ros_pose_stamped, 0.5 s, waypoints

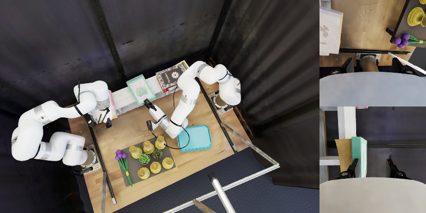R 156 12 207, 95 31 0, 0 0 100, 49. L 96 287 330, -29 23 -93, -95 -19 25, 73. Camera -294 112 1481, 29 -13 -95, -41 -91 0
right_pose: {position: {x: 0.1562, y: 0.0116, z: 0.2068}, orientation: {x: 0.416, y: 0.572, z: 0.574, w: 0.414}}
right_gripper: {position: 0.0492}
left_pose: {position: {x: 0.0964, y: 0.2875, z: 0.3300}, orientation: {x: 0.748, y: -0.636, z: -0.191, w: 0.005}}
left_gripper: {position: 0.0728}

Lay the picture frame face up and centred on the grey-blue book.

right_pose: {position: {x: 0.1634, y: 0.0120, z: 0.2072}, orientation: {x: 0.416, y: 0.571, z: 0.573, w: 0.415}}
right_gripper: {position: 0.0504}
left_pose: {position: {x: 0.0963, y: 0.2875, z: 0.3301}, orientation: {x: 0.748, y: -0.635, z: -0.191, w: 0.005}}
left_gripper: {position: 0.0739}
